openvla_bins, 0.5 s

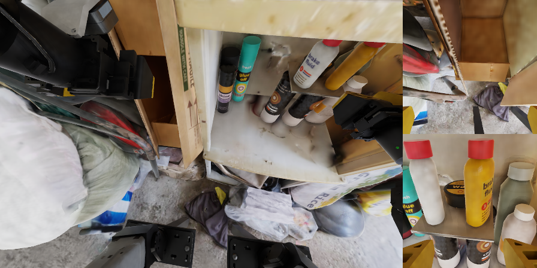R 324 -74 253, 9 -80 59, 100 5 -9, 54. L -149 -81 229, 11 3 99, 99 7 -11, 93. Camera 454, -6 -49 -87

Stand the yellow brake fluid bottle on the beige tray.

125 132 126 127 130 129 149 128 128 128 128 128 128 255
